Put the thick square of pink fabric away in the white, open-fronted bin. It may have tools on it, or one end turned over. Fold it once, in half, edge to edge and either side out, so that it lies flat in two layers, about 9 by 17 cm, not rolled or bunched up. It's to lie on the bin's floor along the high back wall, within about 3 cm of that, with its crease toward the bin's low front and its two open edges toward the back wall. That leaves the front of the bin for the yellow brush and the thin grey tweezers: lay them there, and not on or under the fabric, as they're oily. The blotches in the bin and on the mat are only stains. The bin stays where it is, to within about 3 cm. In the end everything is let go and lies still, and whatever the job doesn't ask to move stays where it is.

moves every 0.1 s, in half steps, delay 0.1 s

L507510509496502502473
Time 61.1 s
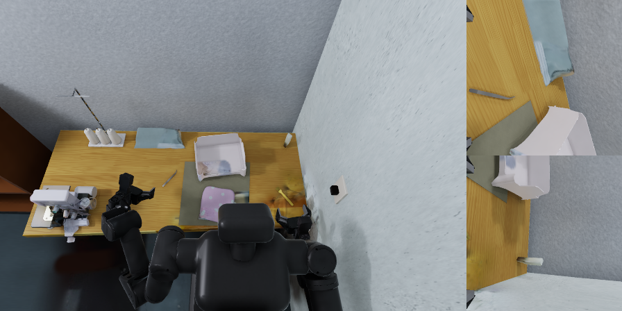C561 R565790349485525596599502515107e580749215 L405797374530559575593501462107e426786265

L514520516491504505473
L530538534483510510460
L543556547474516513466
L551564558470520517462
L553568561468518518476
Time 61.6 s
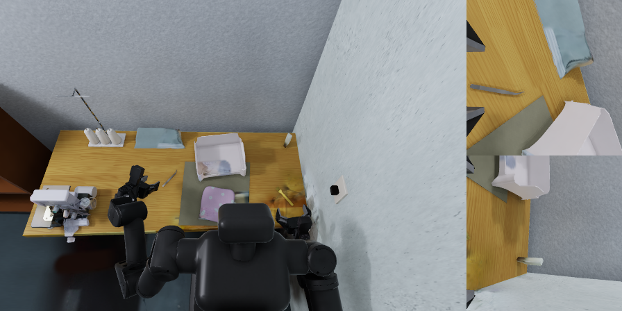C561 R565790349485525596599502515107e580749215 L411807381530572563589502455054e419784272

L553564559470518517481
L552562556474518515490
L544556554478514512494
L541550549483510510500
L528534538487508509500
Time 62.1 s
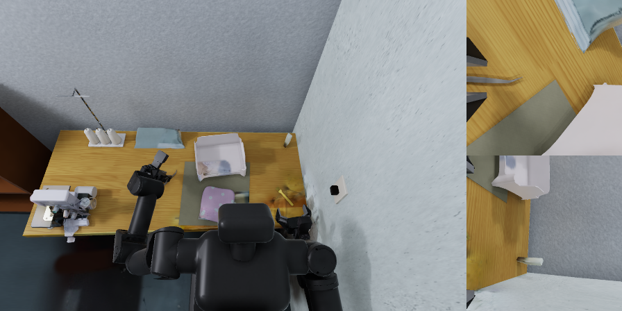C561 R565790349485525596599502515107e580749215 L423823395527588539582500443029e411779294

L519522524491506505500
L507510513
L504502504
hold
hold
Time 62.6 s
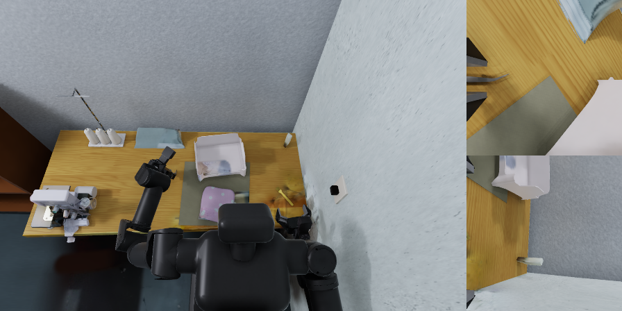C561 R565791349485525596599502515107e580749215 L426828399525591534580500441028e412778302

hold
L500504500
L500508498
L498512498500502500500
L498510496
L498510496
L498512496500502500500
L498512496
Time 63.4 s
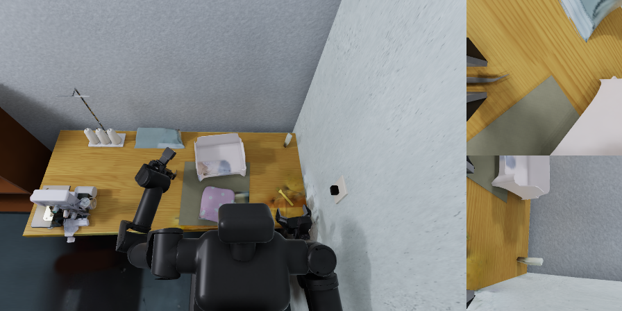C561 R565790349485525596599502515107e580749215 L426829399525591534580501440028e412779302

L498510496
L500510496
L500512496
L500514498
L498510498
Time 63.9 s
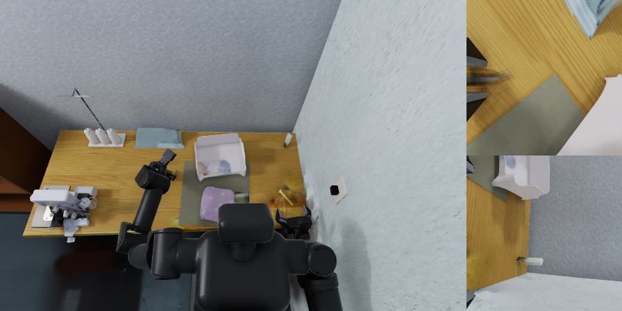C561 R565790349485525596599502515107e580749215 L426832399525591534579501439028e412779301

L500510498
L500512498
L500514496
L500500500500500500500
L500500500
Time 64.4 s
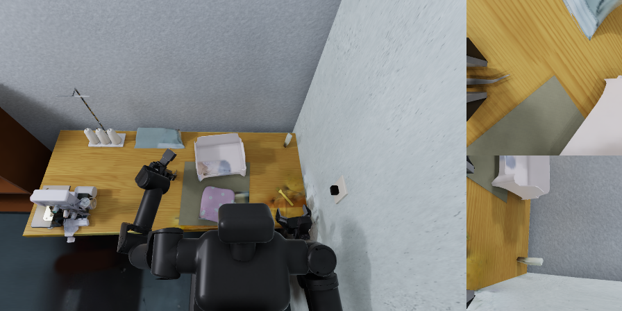C561 R565790349485525596599502515107e580749215 L425832400525590535579501439028e413779301

hold
hold
L500502498500500500471
L500502498500500500471
L498502498500500500483
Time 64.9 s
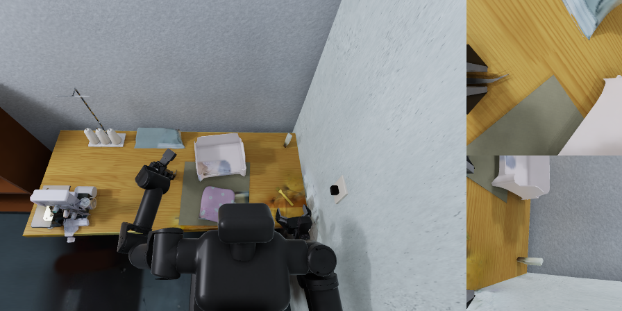C561 R565790349485525596599502515107e580749215 L426832400525590535579501439007e413779301

L498502498500500500494
L498502498500500500494
L500502498500500500494
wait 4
L504488498
L508474499500504500494
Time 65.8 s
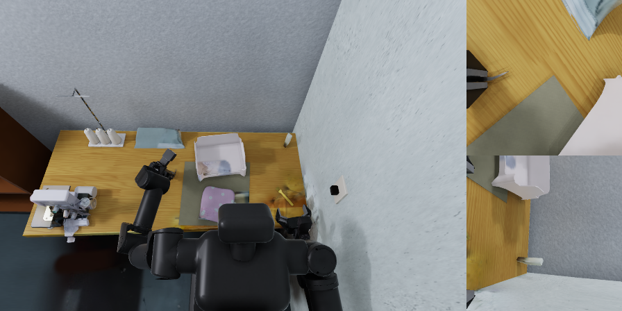C561 R565790349485525596599502515107e580749215 L426832399525590534579501439007e412779302

L518438504500510500494
L523410509502510500494
L526392515506512503494
L529392511504514500494
L543400513504518500494
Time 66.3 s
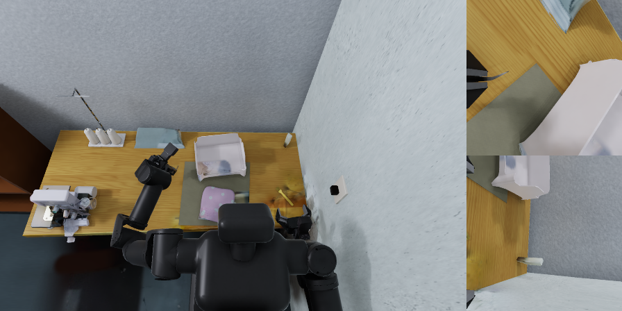C561 R565790349485525596599502515107e580749215 L431815399528591531574500433007e408774306

L557412515504522500494
L589436515504530500494
L609454515504536500494
L625466513502542500494
L627468513502542500494
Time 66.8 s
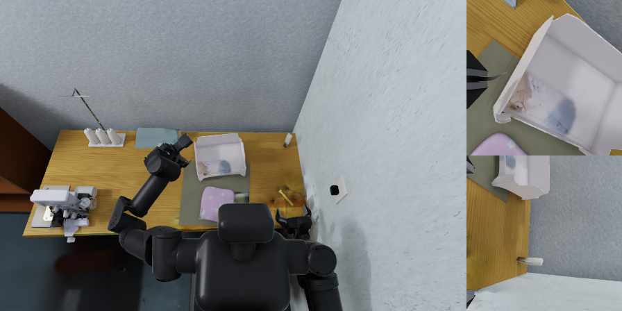C561 R565790349485525596599502515107e580749215 L451800401536590524556500417007e407766317

L625472515502542500494
L623474515502542500494
L599498512502534500494
L575520509504526500494
L540556505502516500494
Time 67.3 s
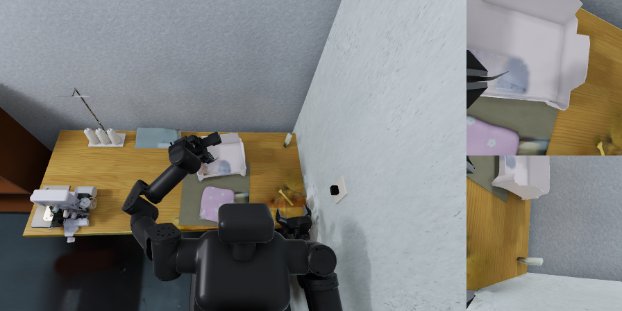C561 R565790349485525596599502515107e580749215 L480797403542590511524501403007e417764330

L518578502500512500494
L506592497498508500494
L508590497498508500494
L506574497498506500494
L504560498
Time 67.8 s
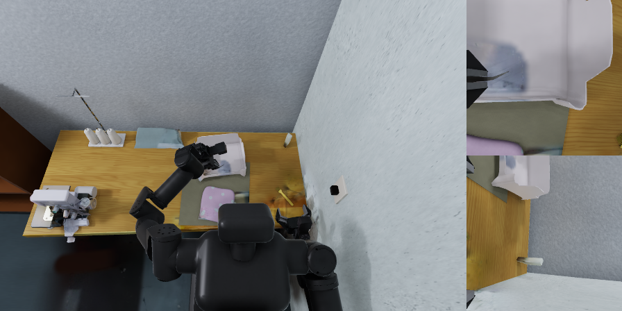C561 R565790349485525596599502515107e580749215 L484818404542590508515501401007e422770328

L504534498
L504516498
L504502502502502498514
L504498500500502498510
L502498498500502500507
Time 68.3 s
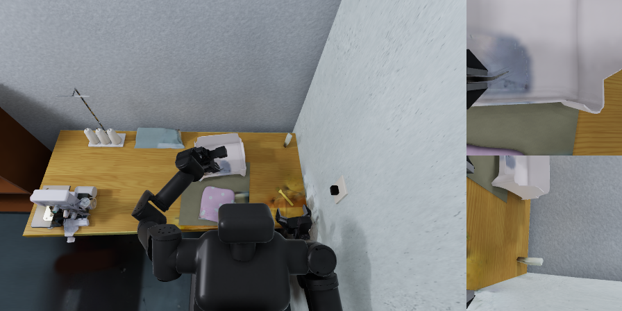C561 R565790349485525596599502515107e580749215 L484824404542590507514501401012e423773326

hold
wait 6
L498486498
L498474496500502502500
L497462471501506508500
L496456447501510512500
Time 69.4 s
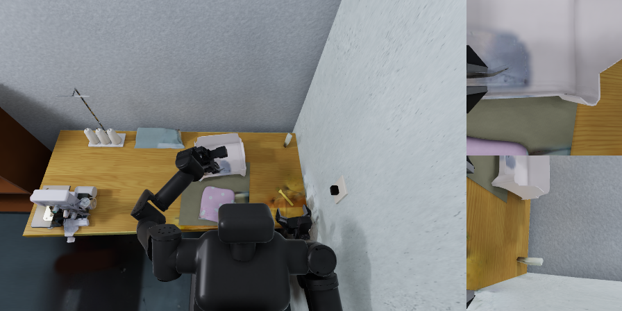C561 R565790349485525596599502515107e580749215 L484820400540592505511501401015e421771325

L500468413502514516508
L499480393502516518508
L502488377500518520510
L498490379500516520506
L502498385500516518507
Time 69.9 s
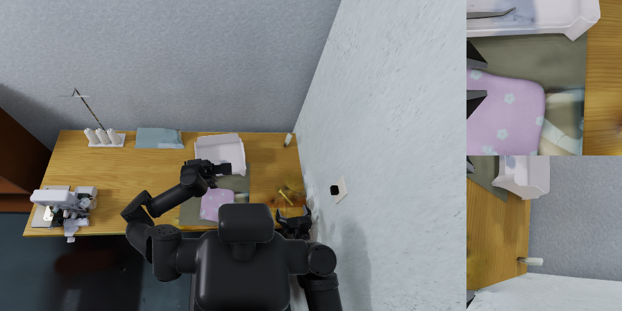C561 R565790349485525596599502515107e580749215 L483815374524597501498502400027e413768322

L501506393500516516500e475474503
L500524399498514514500e484482502
L496536411500512514500
L498546415499510512500
L500546417497510510500
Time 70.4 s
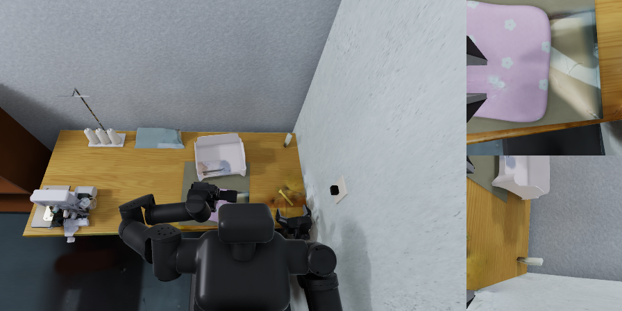C561 R565790349485525596599502515107e580749215 L482820351512599500489501401031e409766320

L499534439499508508500
L501522458500506504500
L502508484
L502502496
hold
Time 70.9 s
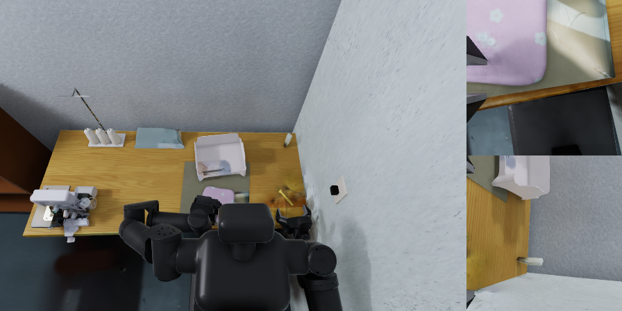C561 R565790349485525596599502515107e580749215 L482827340507600499484500401031e409767319

hold
L502504500
L502508500
L500510500
L500506500
L500508500
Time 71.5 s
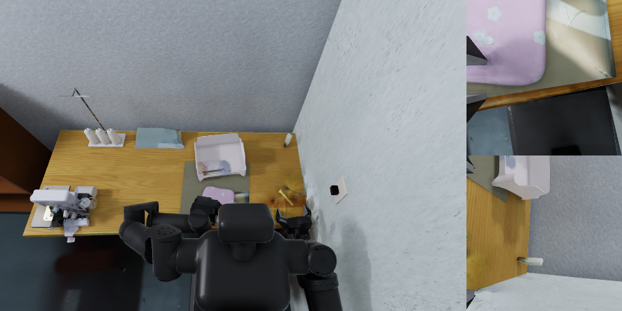C561 R565790349485525596599502515107e580749215 L482828340507600499484500401031e409768318

L498510500
L498510500
L498508502
L498508502
L498510500
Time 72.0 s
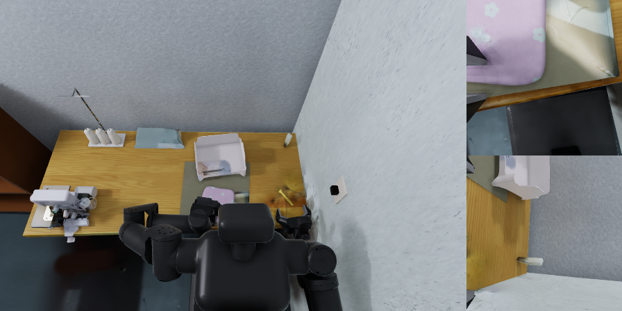C561 R565790349485525596599502515107e580749215 L482830340507600499484500401031e409769316

L498510500e502514482
L498508500e504514482
L500510500
L500510500
L500510500
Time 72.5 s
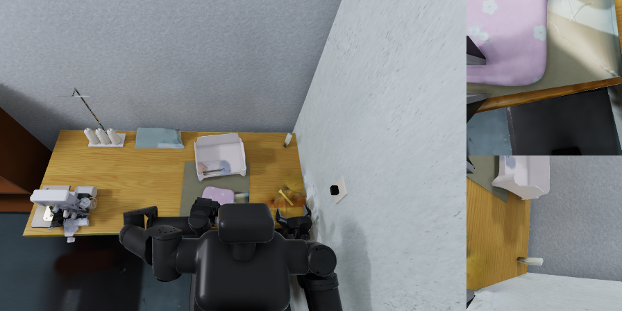C561 R565790349485525596599502515107e580749215 L482832340507600499484500401031e409771314

L500500500
L500500500
hold
hold
hold
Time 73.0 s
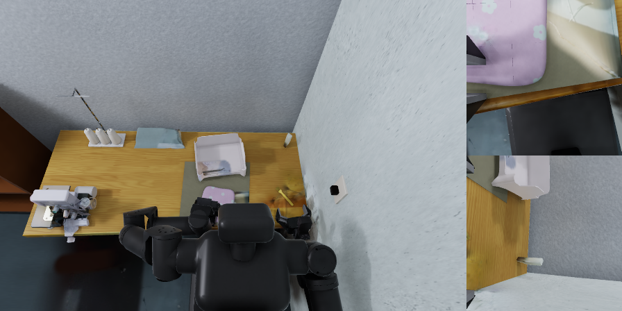C561 R565790349485525596599502515107e580749215 L482832340507600499484500401031e409771313

L500502500500500500468
L500502500500500500468
L498502496500500500481
L498504500500500500491
L498502498500500500491
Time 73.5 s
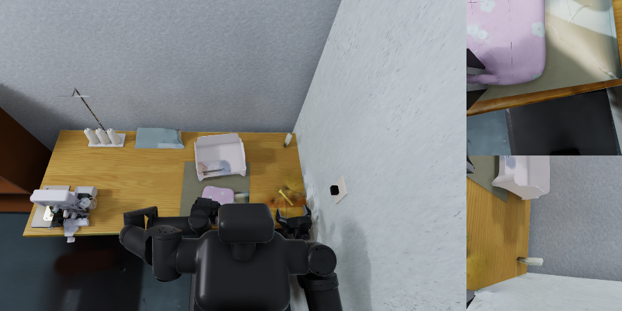C561 R565790349485525596599502515107e580749215 L482832341508600500484501401009e409771313

L498502498500500500491
L498502498
L496500498
hold
L498502498
hold
hold
L500500500
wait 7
L500490502500498500491
L500480504500496502491
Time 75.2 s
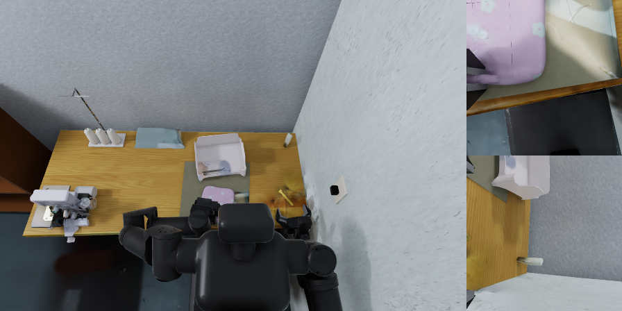C561 R565790349485525596599502515107e580749215 L482832340508600500484501401009e409771314

L505468513500496502491
L508460521
L508464531
L508468537
L507476541
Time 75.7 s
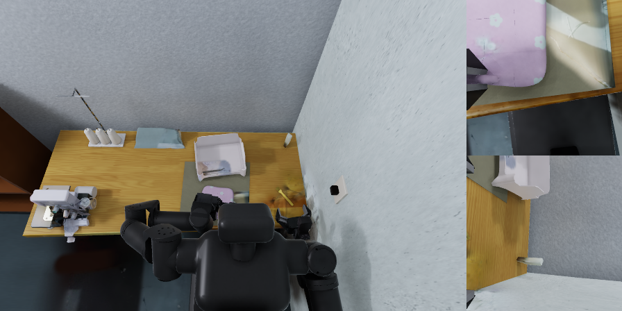C561 R565790349485525596599502515107e580749215 L482825343506600498486499401009e411768319

L507482547
L507494545
L507500545
L507510541
L506518537
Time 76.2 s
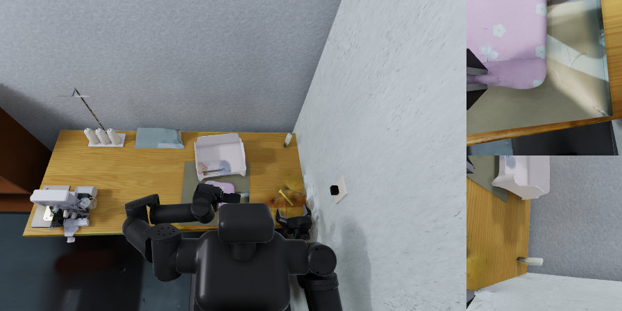C561 R565790349485525596599502515107e580749215 L483824353506600499486499401009e412767322

L505520527
L504518519
L505510511e503498506
L504502504e499494508
L501494506
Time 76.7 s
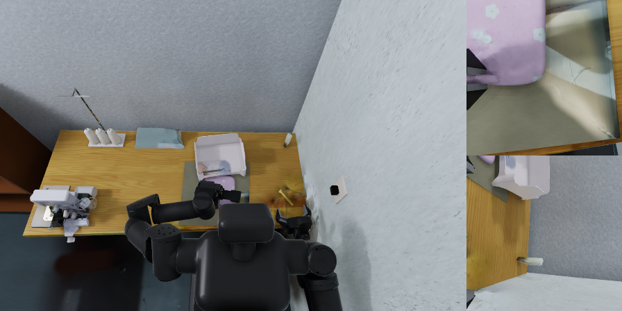C561 R565790349485525596599502515107e580749215 L484829358506600498486499401009e414769322

L502494504
L502496504
L502496504
L502496504
hold
hold
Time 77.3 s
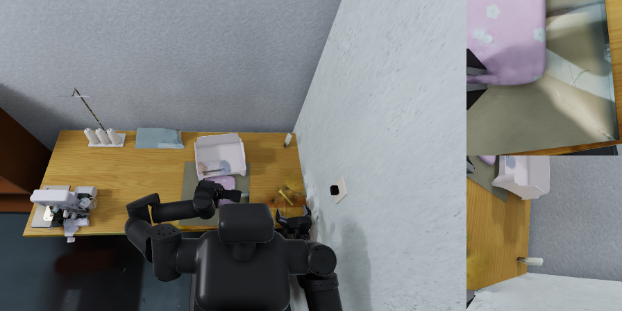C561 R565790349485525596599502515107e580749215 L484828358506600499486500401009e414768323

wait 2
L499494492
L498486486
L497478473
L496472467
L497468471
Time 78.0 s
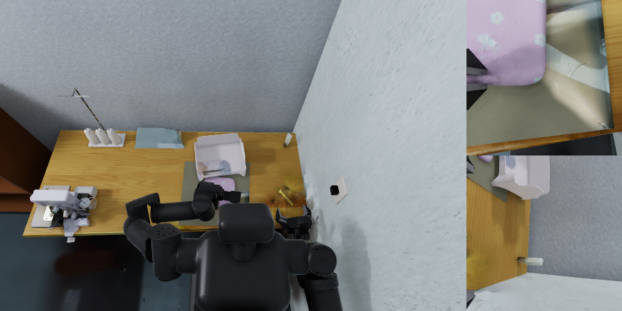C561 R565790349485525596599502515107e580749215 L484825355507600499487500401009e413767324

L497466477
L500474502
L502484520
L502496534
L505504539e506490515
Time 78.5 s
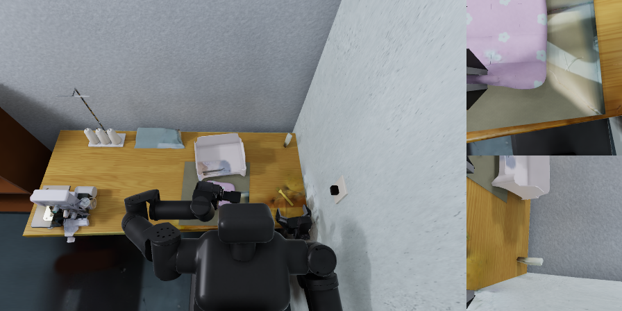C561 R565790349485525596599502515107e580749215 L484818354506600499486500401009e412764326

L504508531e504490515
L503504525
L501502512
L499500506
hold
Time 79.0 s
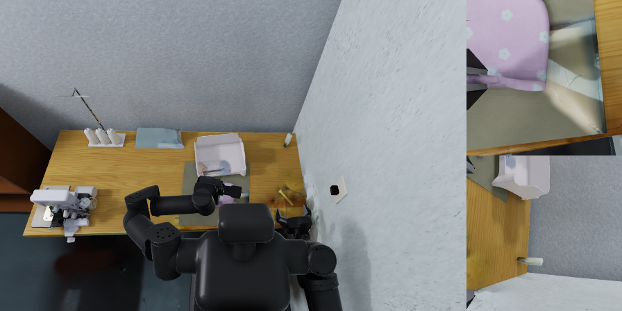C561 R565790349485525596599502515107e580749215 L484819360507600499486500401009e413763329

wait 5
L501502506
L502504514
L503508523
L505514527
L503520523
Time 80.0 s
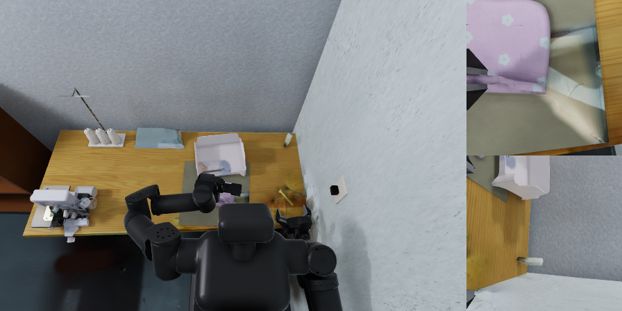C561 R565790349485525596599502515107e580749215 L485821364506600499486500401009e414763329

L502526518
L501530510
L500534502
L499532492
L498532484
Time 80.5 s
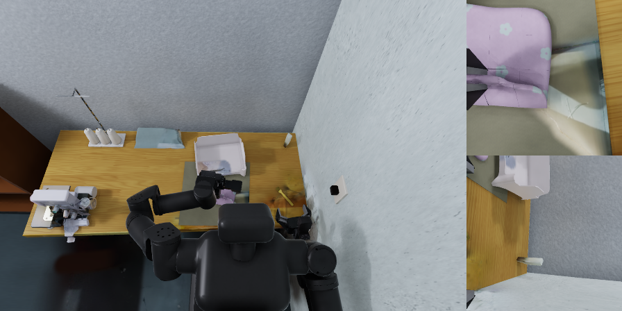C561 R565790349485525596599502515107e580749215 L486825370508600503486504401010e416765328

L496528479494500501491
L497524477492500501491
L497520475492500503491
L497510488
hold
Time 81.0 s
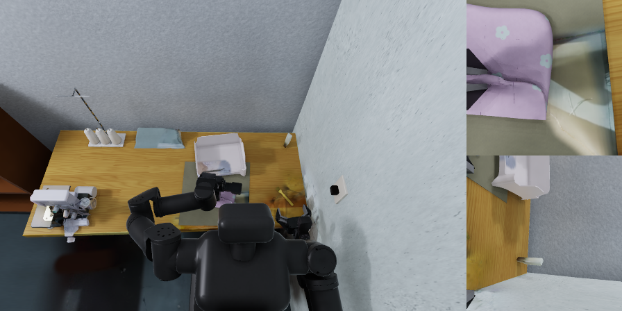C561 R565790349485525596599502515107e580749215 L485828367507600499487500401009e416766327

hold
hold
L500500500500500500508
hold
hold
hold
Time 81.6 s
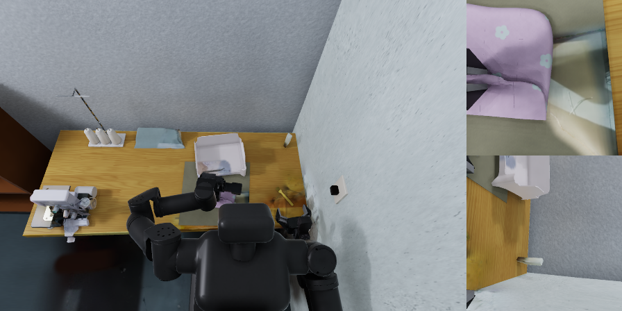C561 R565790349485525596599502515107e580749215 L485828367507600499487500401010e416766327

hold
L500500500500500500514
L500500500500500500509
L500500500500500500505
hold
hold
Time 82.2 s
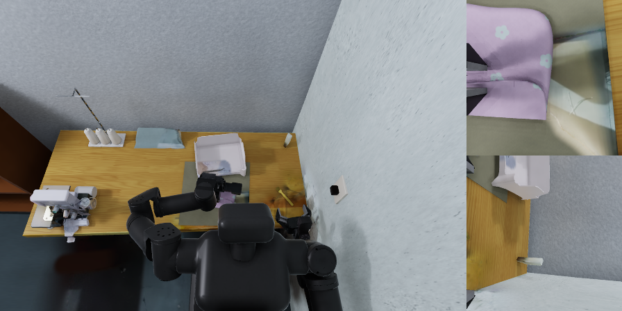C561 R565790349485525596599502515107e580749215 L485828367507600499487500401019e416766327

hold
L500498498500502500511
L500496498500502500511
L498492496500506500509
L496490496500508500500
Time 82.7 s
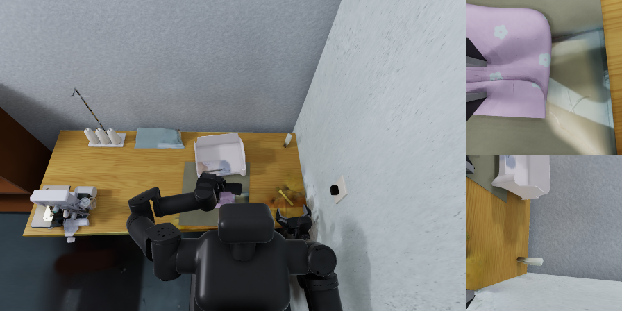C561 R565790349485525596599502515107e580749215 L485828366507600499484500401030e416766327

L498494498
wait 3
L498504496
L499506494
L497508492
L499508490
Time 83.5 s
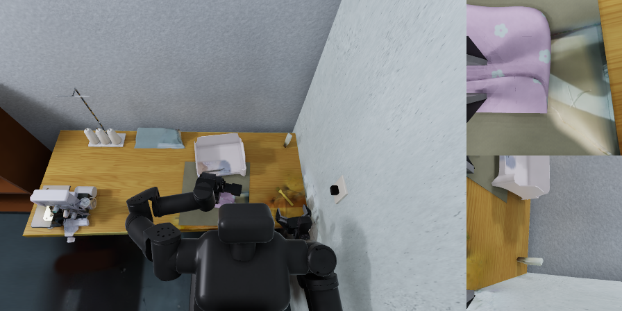C561 R565790349485525596599502515107e580749215 L485827366507600499482500402031e415766327

L499510492
L498512496
L498512496
L498510496
L498510498
